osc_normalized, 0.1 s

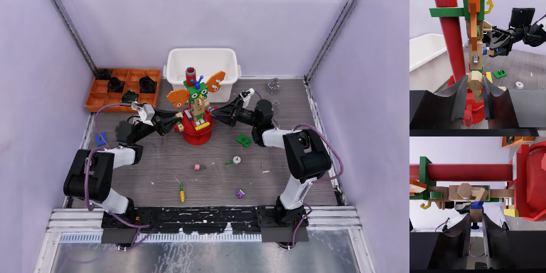R 366 -42 213, 42 91 1, 1 1 -100, 18. L 338 108 235, 46 -86 22, -88 -47 -1, 24. Camera -171 7 968, 49 -1 -87, -1 -100 0

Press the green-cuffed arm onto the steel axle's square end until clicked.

[0.000, 0.000, 0.000, 0.000, 0.000, 0.000, 1.00, 0.004, -0.018, 0.002, -0.003, 0.002, -0.008, 0.81]
